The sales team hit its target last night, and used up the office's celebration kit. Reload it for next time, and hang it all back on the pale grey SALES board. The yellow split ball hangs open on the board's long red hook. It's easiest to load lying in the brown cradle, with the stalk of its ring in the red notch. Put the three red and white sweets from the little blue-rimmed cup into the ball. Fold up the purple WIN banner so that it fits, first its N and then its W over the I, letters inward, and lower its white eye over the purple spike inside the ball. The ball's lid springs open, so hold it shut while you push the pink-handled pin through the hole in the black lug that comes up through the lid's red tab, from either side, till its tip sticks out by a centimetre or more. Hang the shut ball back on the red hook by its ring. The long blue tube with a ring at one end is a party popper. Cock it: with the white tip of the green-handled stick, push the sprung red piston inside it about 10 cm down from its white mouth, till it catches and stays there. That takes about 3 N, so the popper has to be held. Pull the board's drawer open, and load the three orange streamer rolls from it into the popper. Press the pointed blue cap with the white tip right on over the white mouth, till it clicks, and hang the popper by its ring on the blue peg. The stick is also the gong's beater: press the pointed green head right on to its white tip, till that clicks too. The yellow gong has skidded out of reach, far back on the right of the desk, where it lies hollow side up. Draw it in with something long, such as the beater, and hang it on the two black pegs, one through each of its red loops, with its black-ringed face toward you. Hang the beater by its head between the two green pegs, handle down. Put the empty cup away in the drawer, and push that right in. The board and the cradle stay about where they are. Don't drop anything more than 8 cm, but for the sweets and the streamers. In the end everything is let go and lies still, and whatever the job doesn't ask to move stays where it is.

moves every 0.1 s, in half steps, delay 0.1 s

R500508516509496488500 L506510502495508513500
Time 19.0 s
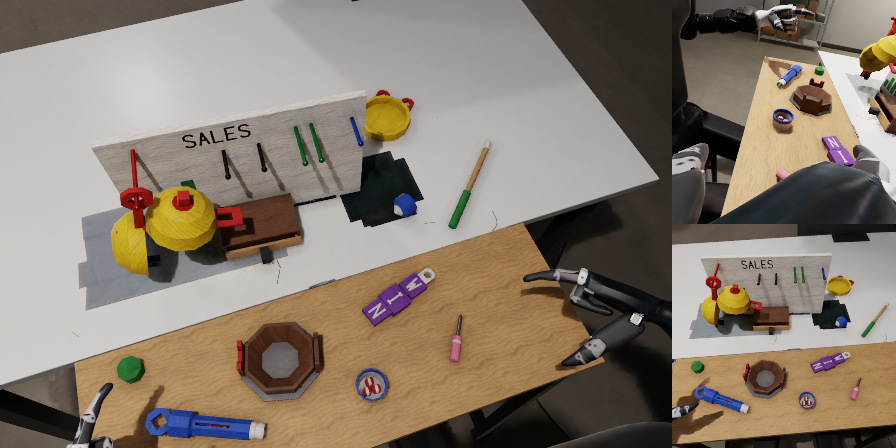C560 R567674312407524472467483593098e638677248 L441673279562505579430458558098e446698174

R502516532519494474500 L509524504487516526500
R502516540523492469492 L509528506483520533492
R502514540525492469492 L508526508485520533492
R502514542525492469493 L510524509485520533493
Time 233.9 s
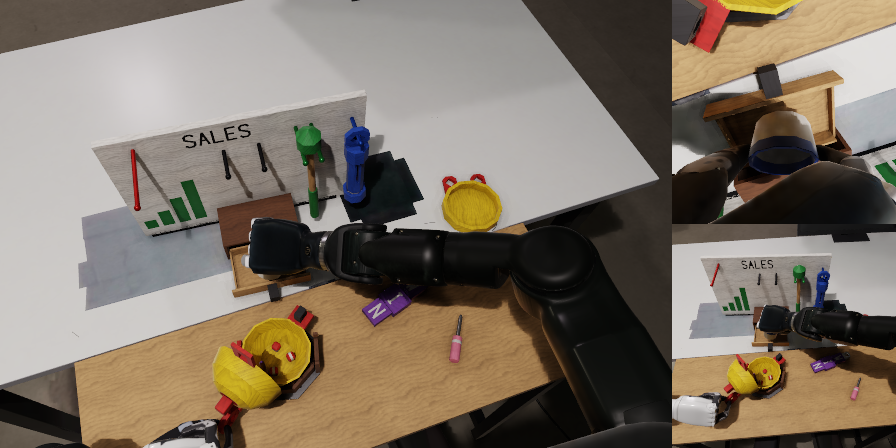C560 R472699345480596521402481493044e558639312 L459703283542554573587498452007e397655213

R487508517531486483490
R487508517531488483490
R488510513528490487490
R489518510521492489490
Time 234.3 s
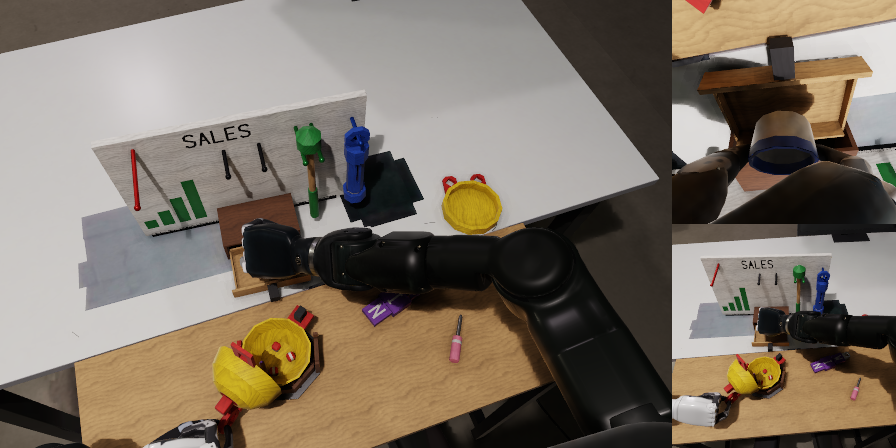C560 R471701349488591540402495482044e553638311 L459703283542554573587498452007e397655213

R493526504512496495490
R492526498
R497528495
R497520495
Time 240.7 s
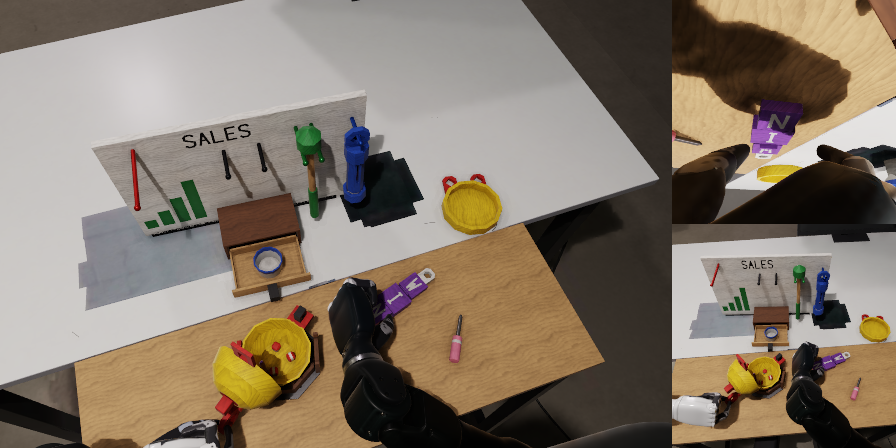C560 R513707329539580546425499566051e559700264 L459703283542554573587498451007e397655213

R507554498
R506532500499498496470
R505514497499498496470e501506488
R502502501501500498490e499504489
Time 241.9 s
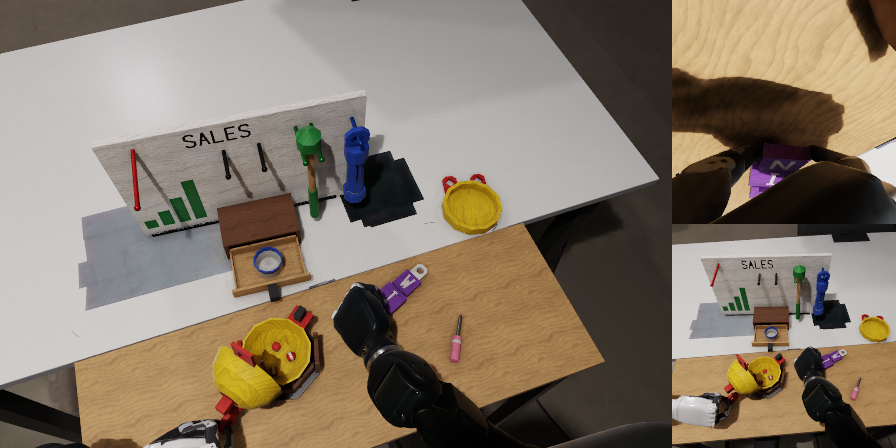C560 R512713327518592535417494556034e566701263 L459703283542554573587498451007e397655213

R521490514478490519490
R519490515478490519490
R520492518477492517490e554474547
R520492518477494517490e561468553
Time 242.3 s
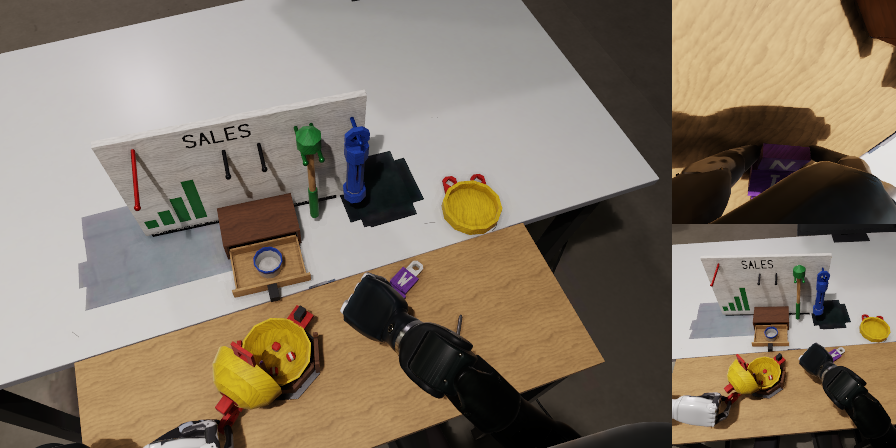C560 R513712327499598519414489549034e574699270 L459703283542554573587498451007e397655213

R523492523477494517490
R521490522477494517490
R521492522475498516490
R519492522475500518490e550464540
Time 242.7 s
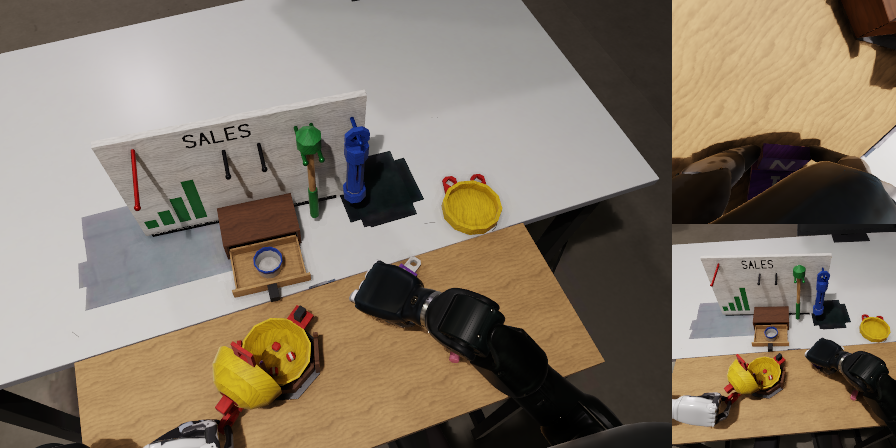C560 R514710328483599499412486546034e583694278 L459703283542554573587498451007e397655213

R517494521475502518490e555460541
R525496525476500514490
R521494524475504516490
R516494525475506518490
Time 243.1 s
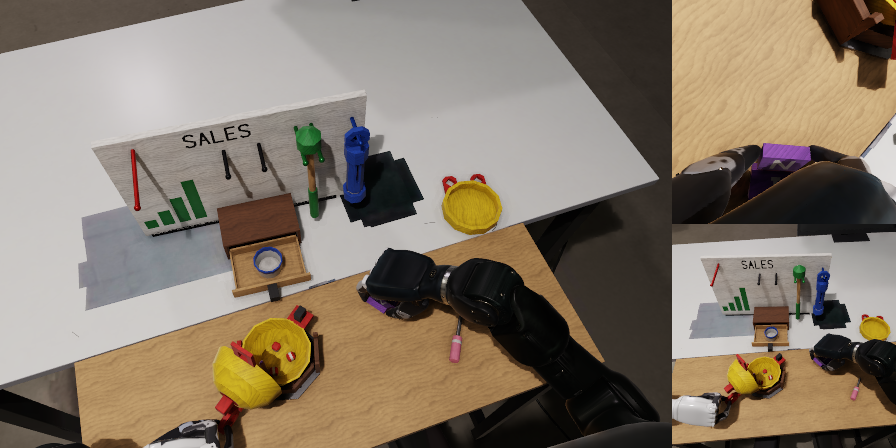C560 R515708330469593479414482548034e590688284 L459703283542554573587498451007e397655213

R513496520474506520490e524476519
R513498520473506518490e526476519
R519498522473508516490
R515498522475510518490
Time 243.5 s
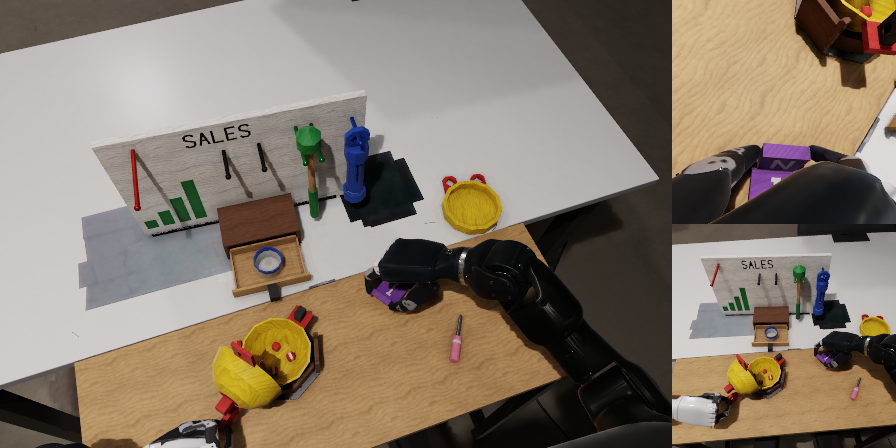C560 R516707332454580462419480555034e593685286 L459703283542554573587498451007e397655213

R513498520474510520490
R512498518474510520490e511490507
R507500512484506512490e511490507
R508502508
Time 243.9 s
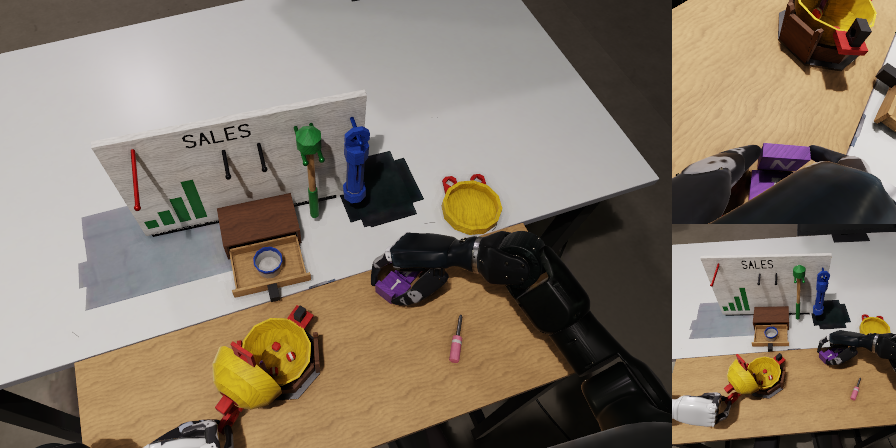C560 R518706335441565452425479563034e594684287 L459703283542554573587498451007e397655213

R505500505
R503502503
R503502503
R503502503
hold
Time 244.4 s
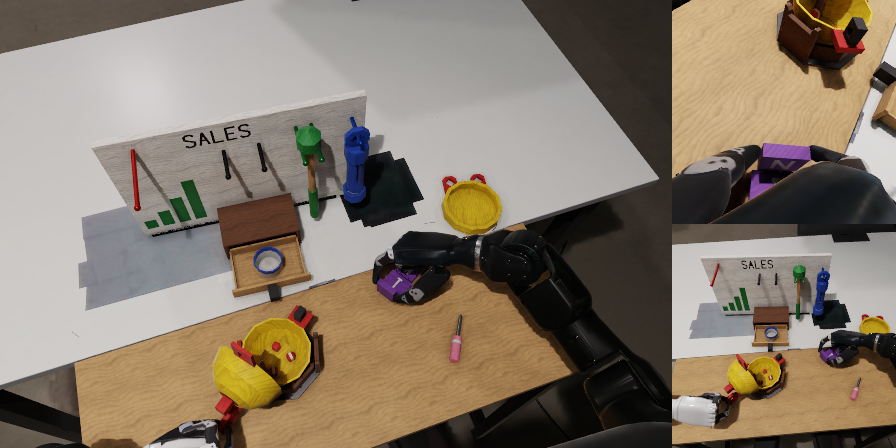C560 R518706335440564451426479564034e594684288 L459703283542554573587498451007e397655213

hold
hold
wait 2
R500500500501500498518
R500500500501500498518
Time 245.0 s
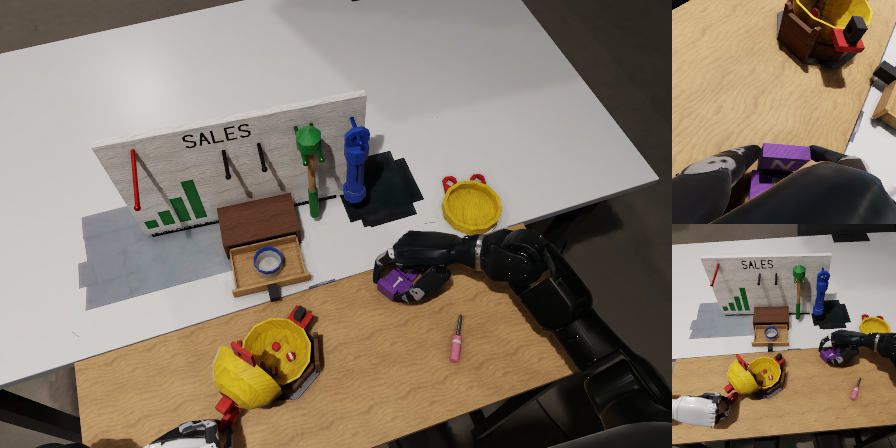C560 R518706336441564451426479564035e595684288 L459703283542554573587498451007e397655213

R501500498500500500509
R500498500500500500505
hold
hold
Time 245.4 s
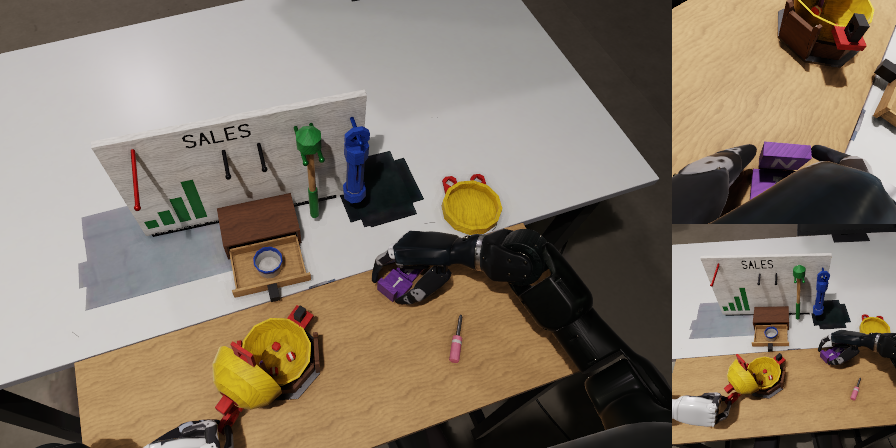C560 R519707336441565452426480564041e595683288 L459703283542554573587498451007e397655213

hold
R497500497507502487500
R495500495513504474500
R492498490514500471500
R490498491516500471500
R487496493516502471500
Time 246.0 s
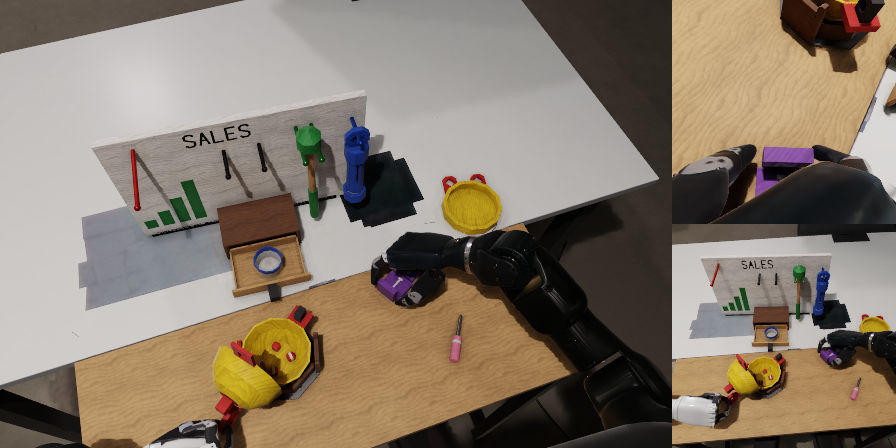C560 R519708335452578459425488565041e594683289 L459703283542554573587498451007e397655213

R483496487514502471500
R478496482514500471500
R474496481516498471500e471482523
R479494486508498484465
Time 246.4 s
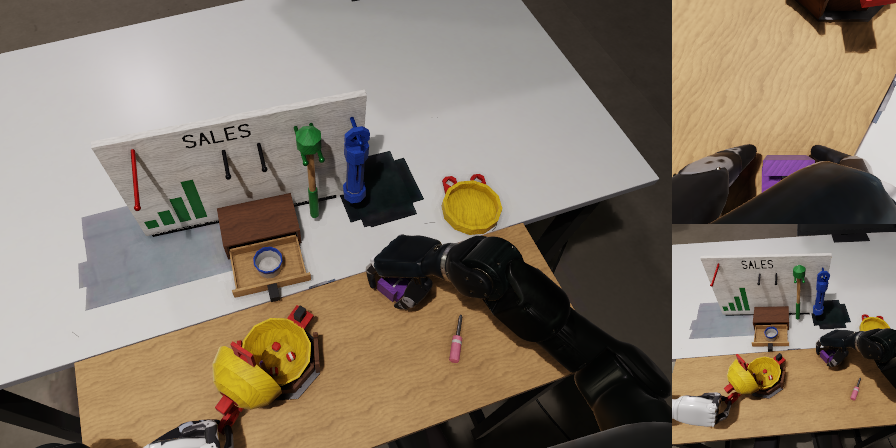C560 R518709334470590469426499567041e591681292 L459703283542554573587498451007e397655213

R486492492503496497465
R494496498502498501487
hold
hold
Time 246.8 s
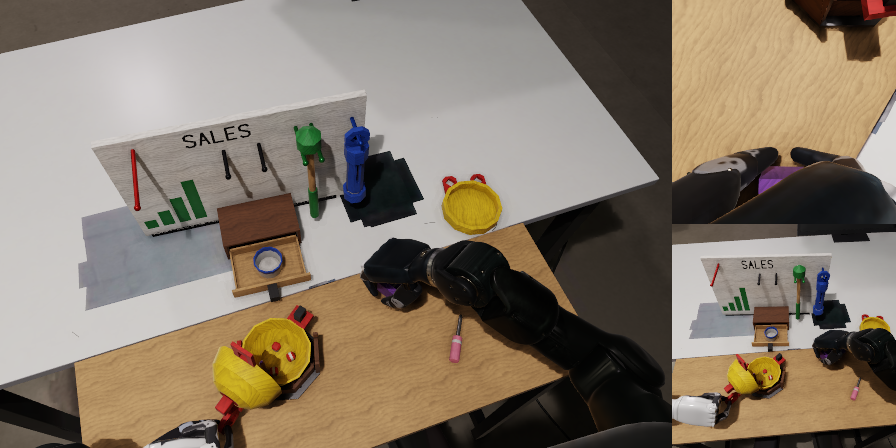C560 R516708332475592471425500566009e589679294 L459703283542554573587498451007e397655213

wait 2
R509500513498500501500
R519498523
R528498534495502503500
R532496537495502505500
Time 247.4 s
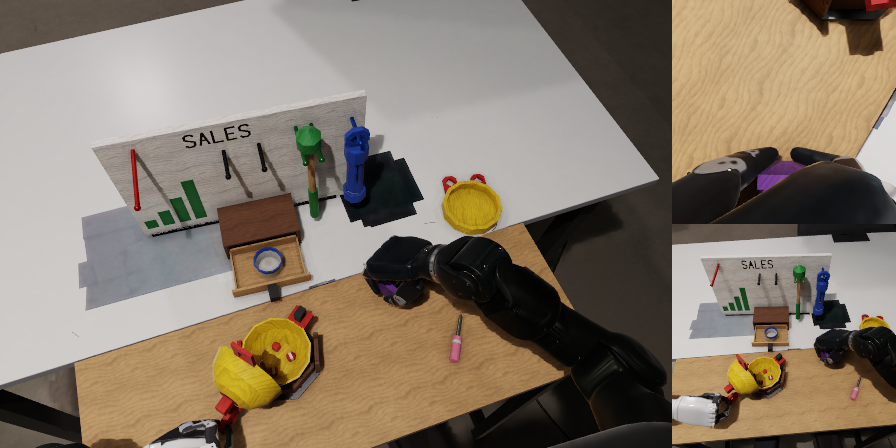C560 R517708334475592469424501565009e590678294 L459703283542554573587498451007e397655213

R532500537492502508500
R532506535489502512500
R532508537484502512500
R534510538482504514500
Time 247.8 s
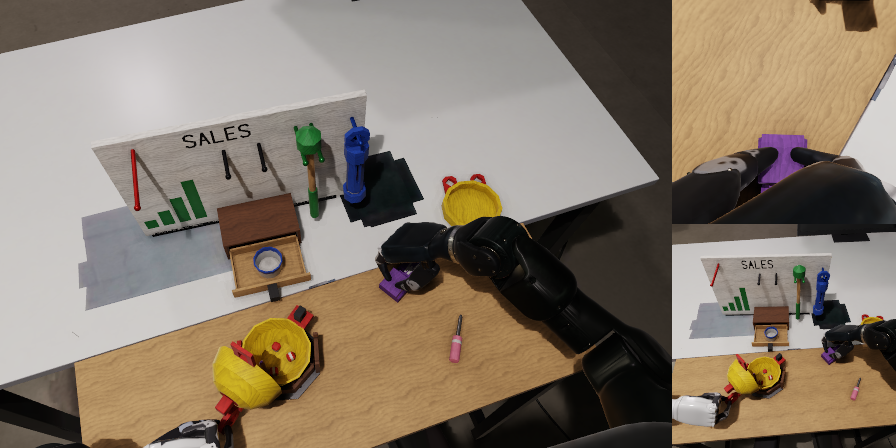C560 R522709340469587462423501564009e593676295 L459703283542554573587498451007e397655213

R532502537486504513525e514474516
R527496532491504510525e514472516
R527494530495502505513
R516496517496500501505
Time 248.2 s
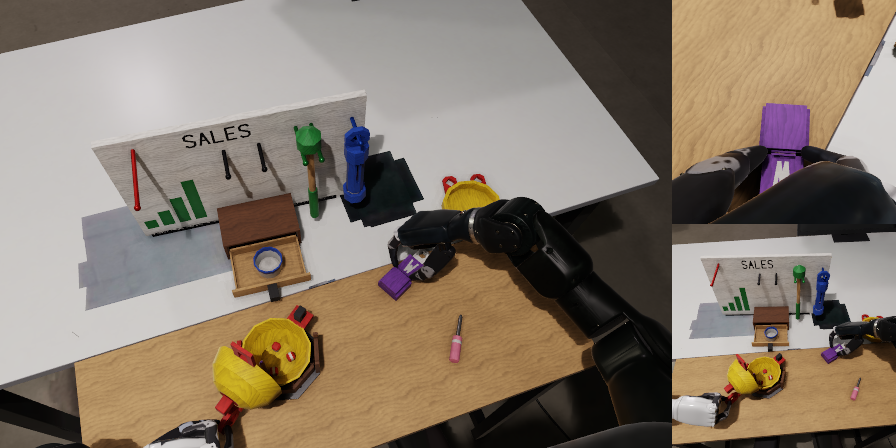C560 R527709346461580455424500565025e595673297 L459703283542554573587498451007e397655213

R511494515497502503525
R509492513497500505525
R513496514495500503513
R512494516497502503505
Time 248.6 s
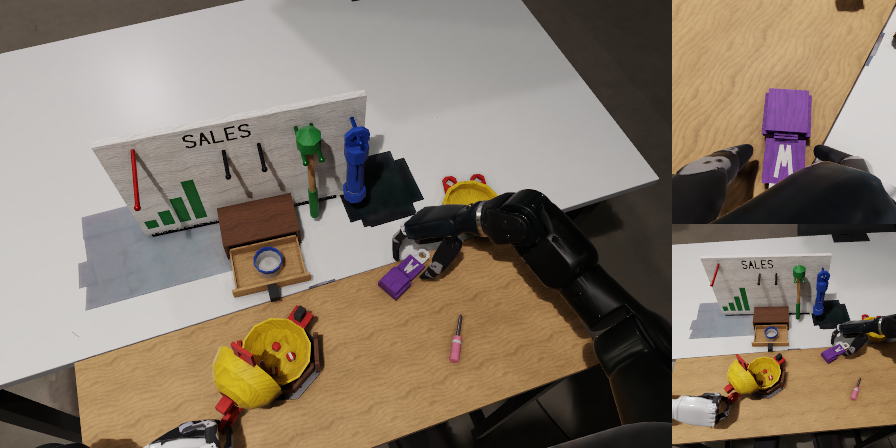C560 R529709348460578452424501565046e595671299 L459703283542554573587498451007e397655213

R511492515497502505500
R511492513e507478512
R508494510e508480510
R508496508
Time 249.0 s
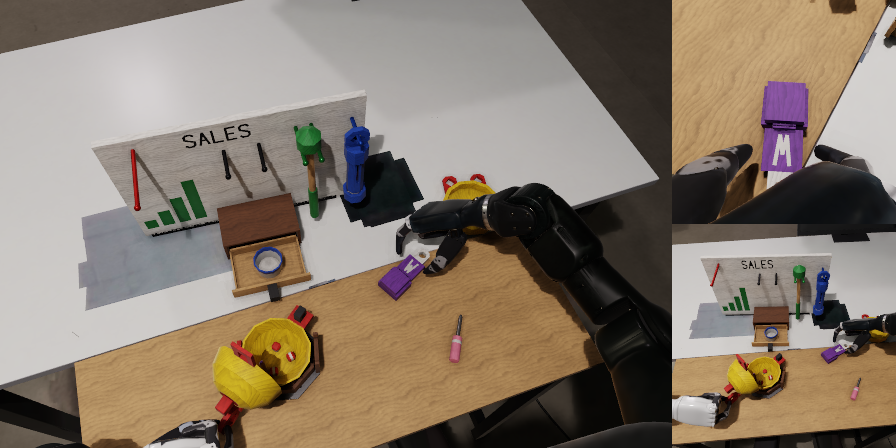C560 R531709350457576451425500566047e595668300 L459703283542554573587498451007e397655213

R503496505
hold
hold
hold
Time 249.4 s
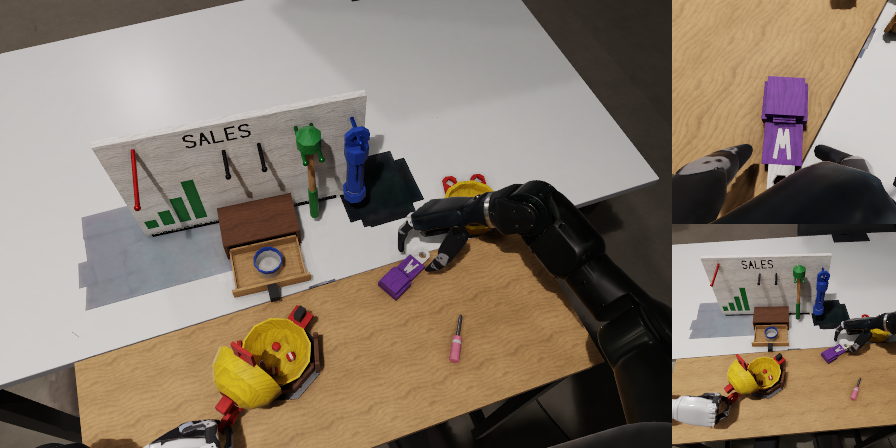C560 R531708351458576451425500566047e596667301 L459703283542554573587498451007e397655213

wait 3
R502514499492506506500
R504528499487512511500
R502536499492510508500
R500540494
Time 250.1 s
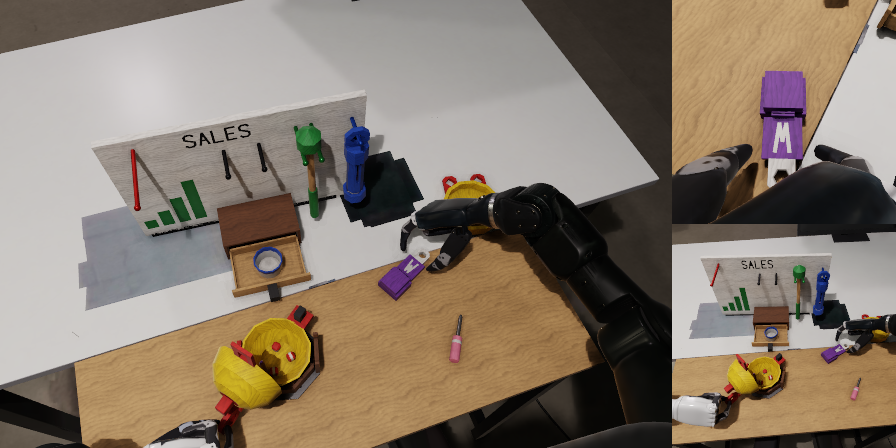C560 R532710352452572450428500569047e595668300 L459703283542554573587498451007e397655213

R498524493498500499470
R497512495499500498470
R497506497498500499487
R497504497498500499492
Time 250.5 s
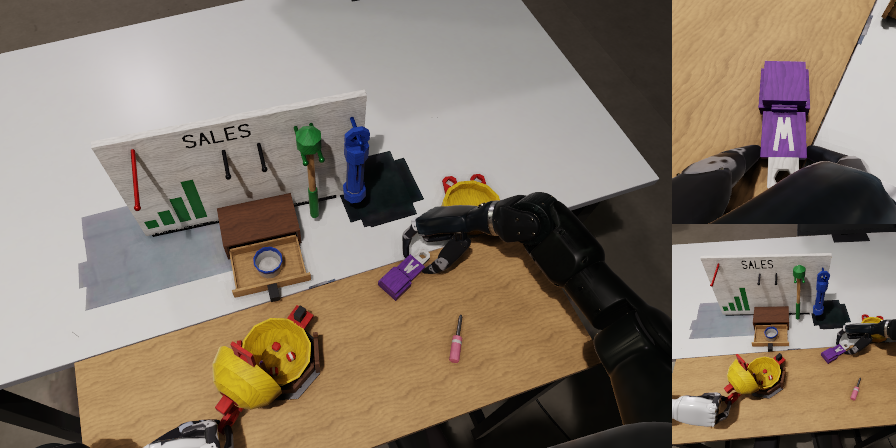C560 R532714351451571450429499570033e595670299 L459703283542554573587498451007e397655213

R497504497498498499492
R497504497500498500492
R497500497511496490490
R498494499522492479490
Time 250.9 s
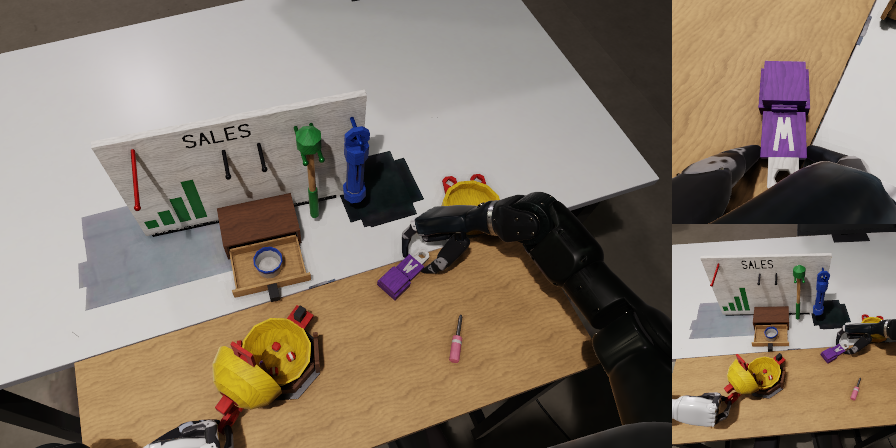C560 R532714351452572451428499570033e595669300 L459703283542554573587498451007e397655213

R501492498525490475490
R504492499527490476490e524482504
R505492497527490476490e524480504
R509492498527490474490
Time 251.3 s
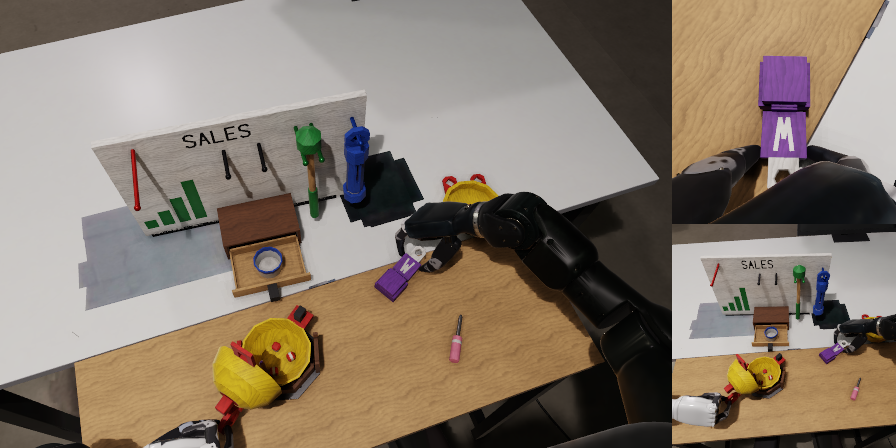C560 R530712351466586463424499565033e597668300 L459703283542554573587498451007e397655213

R506492500529490477490
R507492498529492477490
R505492495527494476490
R504494493527494476490
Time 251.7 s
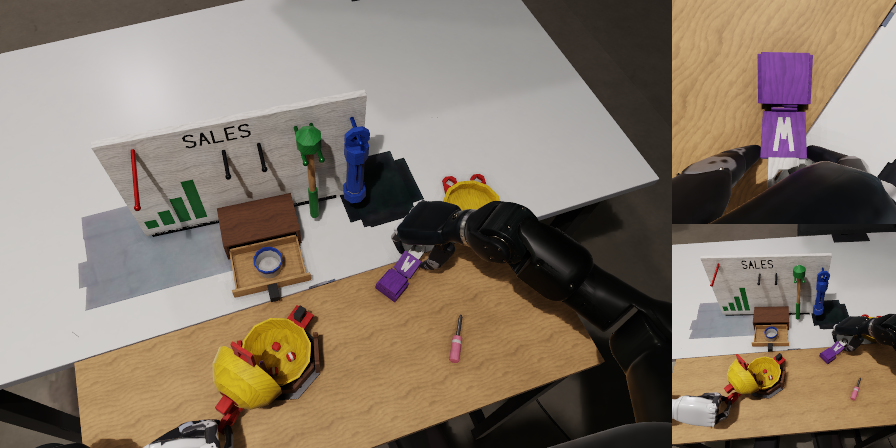C560 R530710352483597481421498561033e599666300 L459703283542554573587498451007e397655213

R504494493527494476490
R504494493527494476490
R503496490527496476490
R501496488529498477490
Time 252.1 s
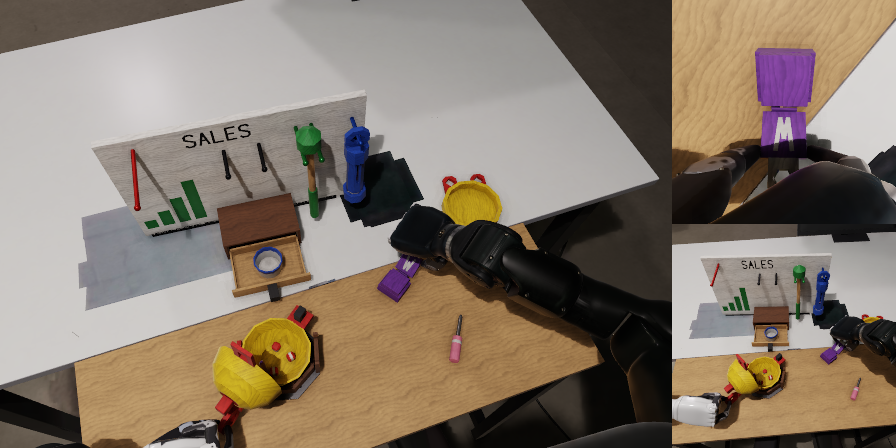C560 R531708351499600502419498558033e599667300 L459703283542554573587498451007e397655213

R497496487526498478490e482528489
R494498484526498478490e477534486
R489502480523500481490
R489502480526500480490
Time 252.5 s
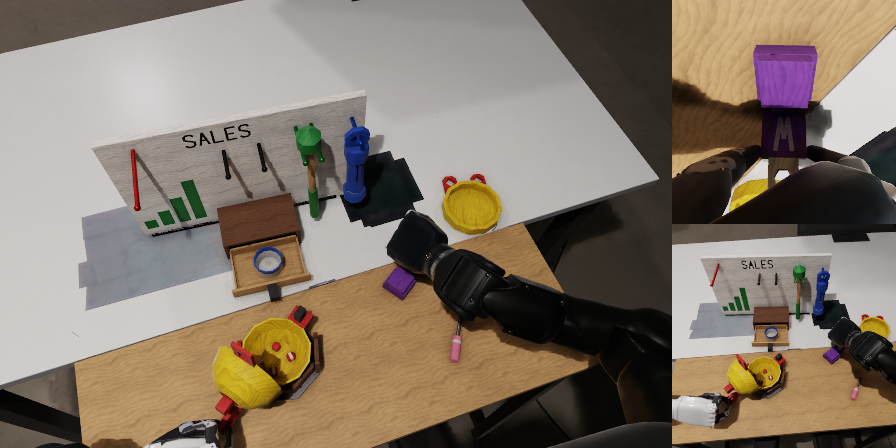C560 R532706351516596524419499559033e596670299 L459703283542554573587498451007e397655213

R490502481526500478490e468540479
R490504481524500479490e466548471
R488510476522502481490
R489508479524504479490
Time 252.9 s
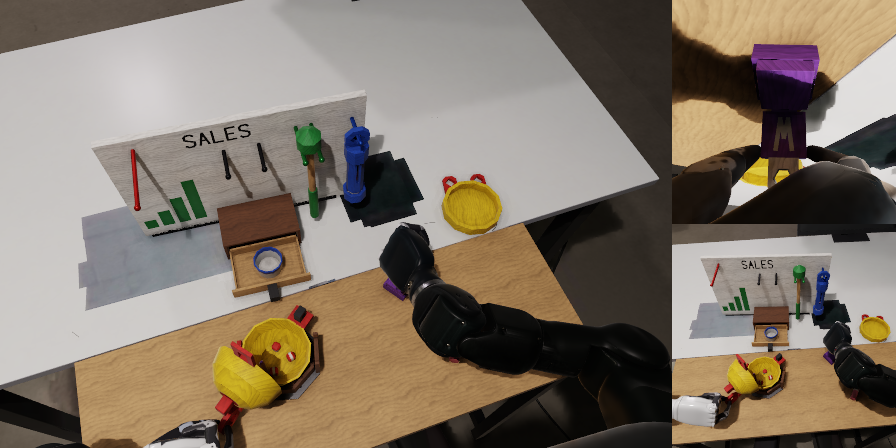C560 R531704349531585543420499560033e590676296 L459703283542554573587498451007e397655213

R489506480524502477490
R488506482524502477490e461550459
R493508488512502487490e475544462
R496520484
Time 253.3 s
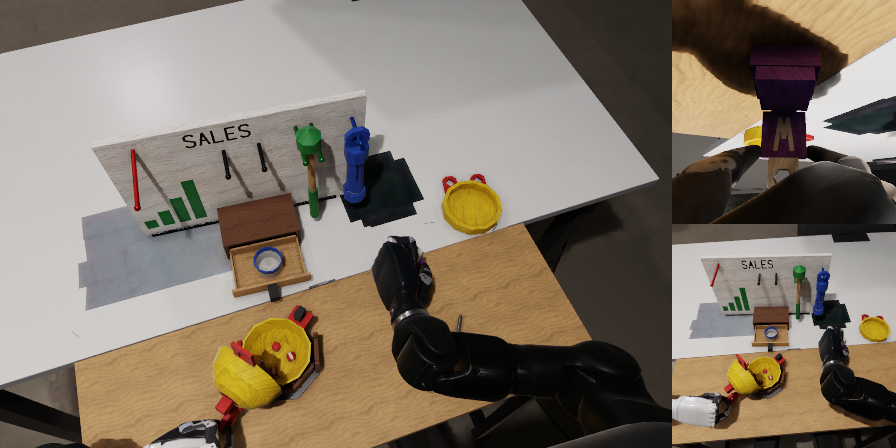C560 R530703347544569558421499561033e584682292 L459703283542554573587498451007e397655213

R502512494
R501510496
R501510496
R501508496
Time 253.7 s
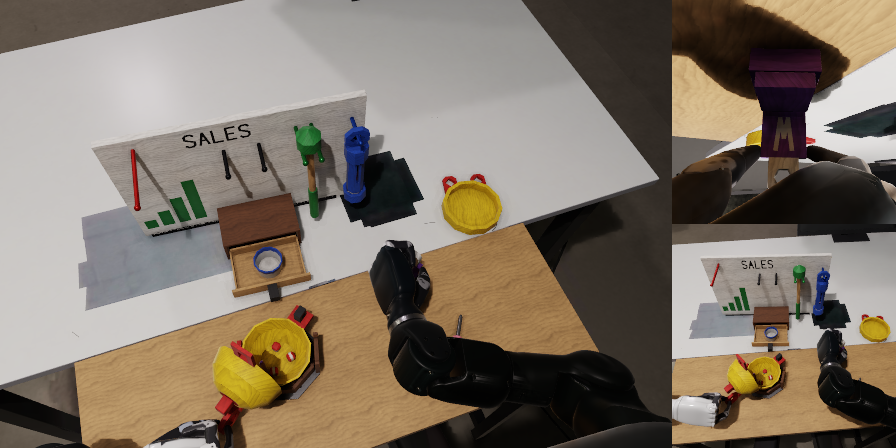C560 R529703347544569557422498562033e583684290 L459703283542554573587498451007e397655213

R501508496
R501508496
R501506498
R501506498498500499520
R501506498498500499520
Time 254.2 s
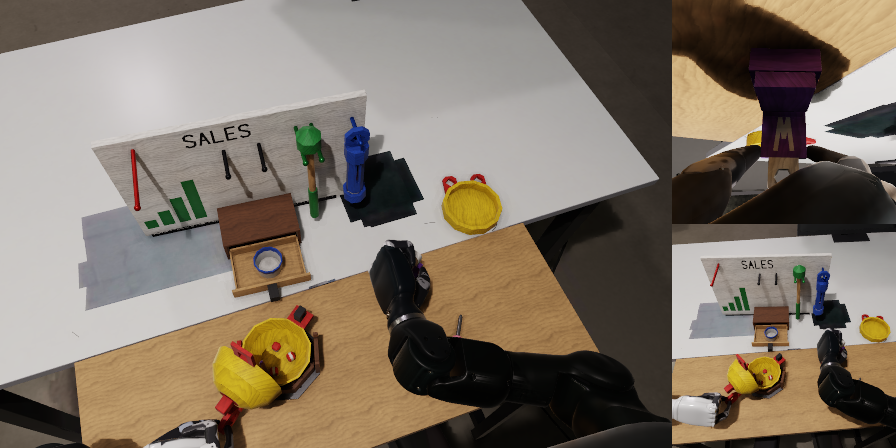C560 R529703347544570557422499562033e583684290 L459703283542554573587498451007e397655213

R501506498498500499510
R499494502
R499492504
R499494502
R499494502
R503492505492500508500
R506492508479500517500
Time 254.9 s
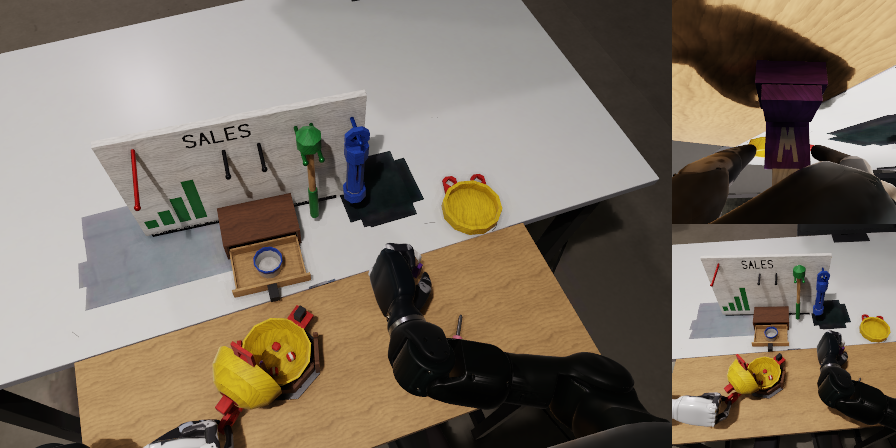C560 R529706345544572554422501562041e583685289 L459703283542554573587498451007e397655213

R511486515476502521500e514498502
R511480520478502521500e513498499
R512488518476502523500
R518490519476500521500
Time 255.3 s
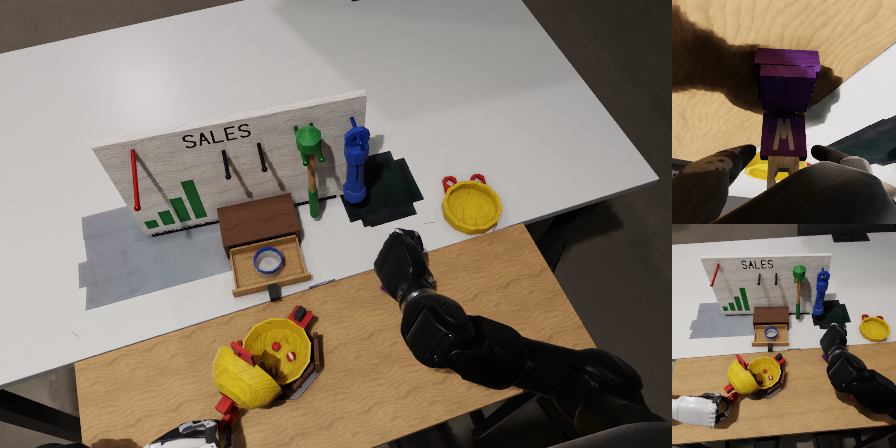C560 R530704347532586540421501562041e585683291 L459703283542554573587498451007e397655213

R523486529476502521500
R526484534478504521500
R520486526489504512464
R514490516499502502464
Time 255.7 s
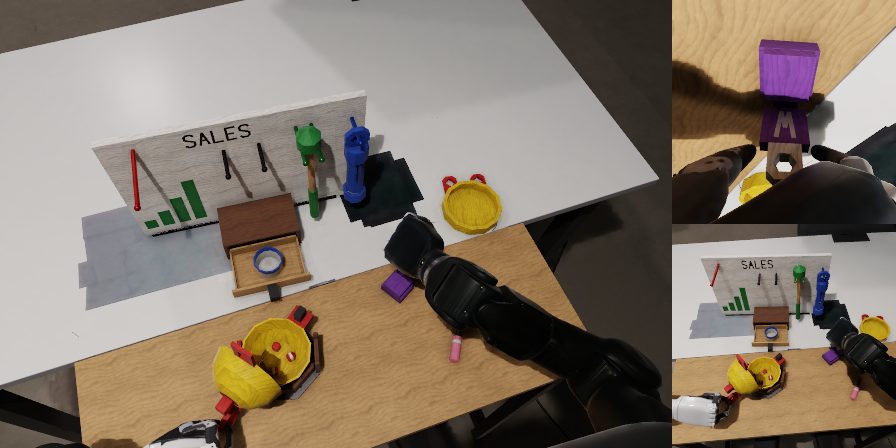C560 R533703350519595523421501562033e589680293 L459703283542554573587498451007e397655213

R503496505500500500488
hold
hold
hold
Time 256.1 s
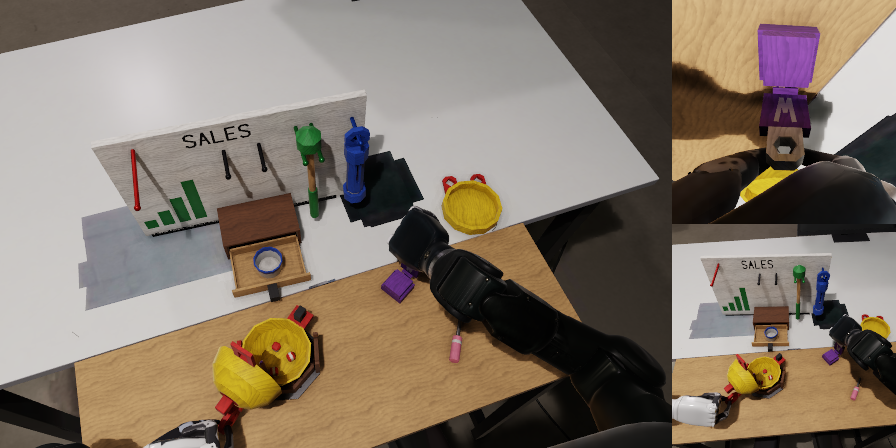C560 R533703351519595523422501562007e589679293 L459703283542554573587498451007e397655213

hold
R491498487498500501500
R482496475497500503500
R472496466495500505500
R468498465494500507500e488498505
R468502465489498510500e493496504
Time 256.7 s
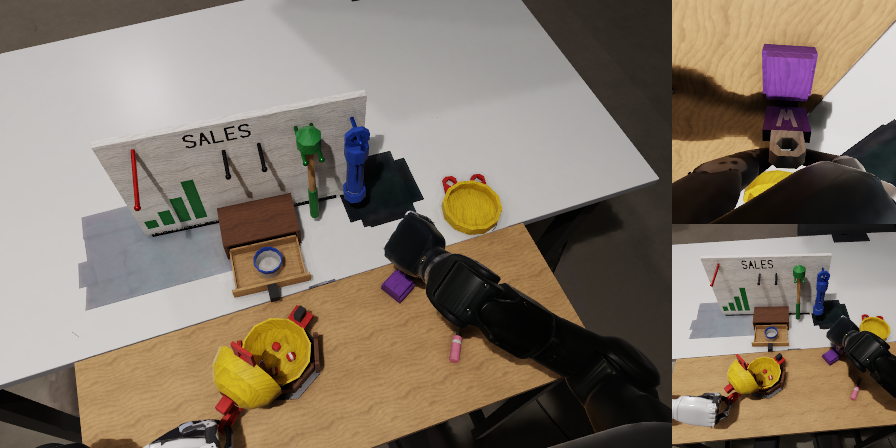C560 R530702347517596521422500563007e588680293 L459703283542554573587498451007e397655213

R473504468484498512500
R477508471481500516500
R475512471478500519500
R484510481487502511500
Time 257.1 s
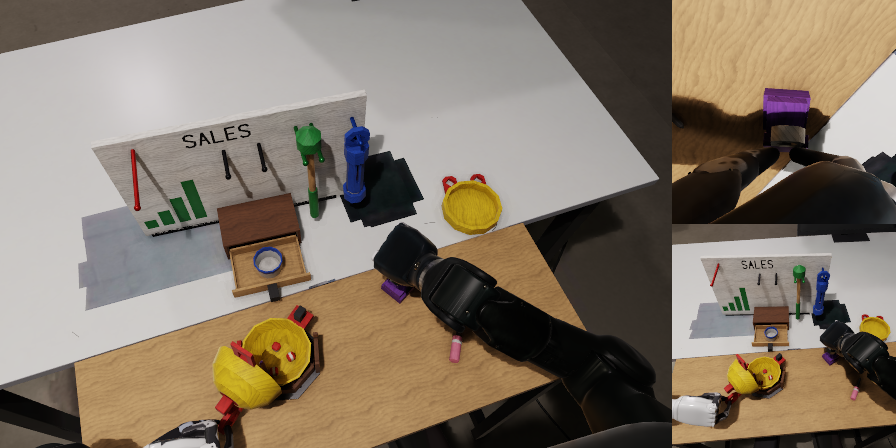C560 R525703341508599510421500561007e587680293 L459703283542554573587498451007e397655213

R489514485489502510500
R486520484485500511500e505502497
R489520485485502511500e509500498
R501510498484502514524
